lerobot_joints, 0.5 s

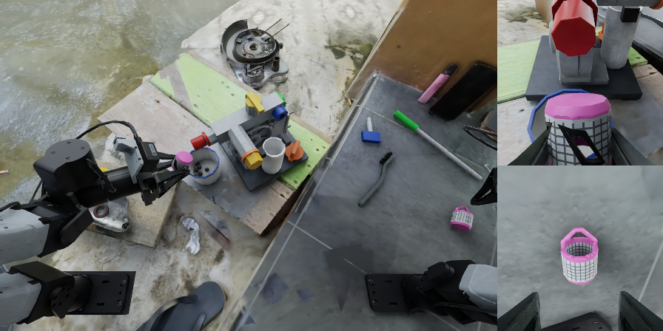R joints -41 91 64 -75 2 -10, 163 -500 223, -17 11 -98, -52 -85 0, 53. L joints -20 77 12 40 39 14, 248 146 232, 44 -83 -33, -87 -48 5, 36. Camera 54 0 692, 39 0 -92, 0 -100 0
{"right_j1.pos": -41.2, "right_j2.pos": 91.3, "right_j3.pos": 64.1, "right_j4.pos": -74.6, "right_j5.pos": 1.9, "right_j6.pos": -9.6, "right_grip.pos": 54, "left_j1.pos": -19.8, "left_j2.pos": 76.7, "left_j3.pos": 12.0, "left_j4.pos": 39.6, "left_j5.pos": 39.4, "left_j6.pos": 13.7, "left_grip.pos": 36}

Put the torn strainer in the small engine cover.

{"right_j1.pos": -41.2, "right_j2.pos": 91.3, "right_j3.pos": 64.1, "right_j4.pos": -74.6, "right_j5.pos": 1.9, "right_j6.pos": -9.6, "right_grip.pos": 55, "left_j1.pos": 4.5, "left_j2.pos": 61.2, "left_j3.pos": 27.3, "left_j4.pos": -28.8, "left_j5.pos": 45.4, "left_j6.pos": 61.8, "left_grip.pos": 0}
